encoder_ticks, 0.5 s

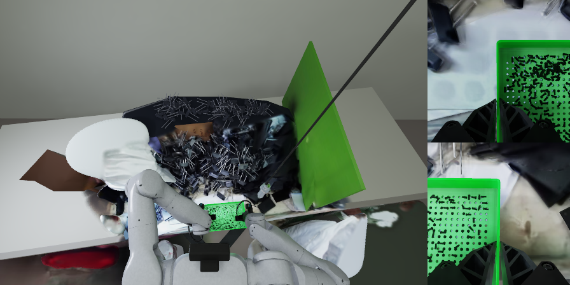R joints -108 -31 60 -133 91 36 -61, 252 -191 47, 34 4 -94, 9 -100 -1, 3. L joints 175 77 -129 -124 -167 -34 47, 230 47 46, 21 2 -98, 9 -100 0, 3. Camera 71 -8 1234, 47 0 -88, 0 -100 0
825,1696,2729,540,3080,2453,1358,3,4034,2928,575,634,142,1663,2579,3

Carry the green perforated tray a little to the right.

813,1708,2729,562,3058,2442,1394,0,4067,2947,566,665,149,1659,2587,0
